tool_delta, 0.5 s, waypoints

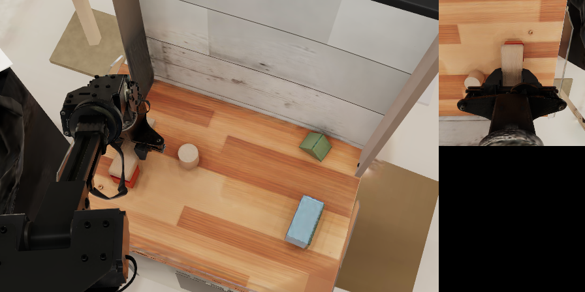R -117 723 280, 1 100 2, -93 0 36, 29. Camera 782, 0 93 36, 100 0 0

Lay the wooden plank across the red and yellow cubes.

R502502508501500499471
